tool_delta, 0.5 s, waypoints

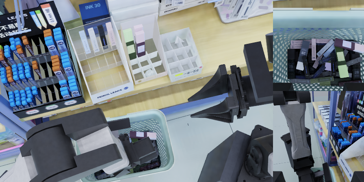R 117 579 193, -96 26 -9, -9 0 100, 31. L -51 952 141, -9 92 39, 98 2 19, 20. Camera 775, 0 93 37, 100 0 0

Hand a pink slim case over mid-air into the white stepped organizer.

R500500500500500500501 L519487601501535499501
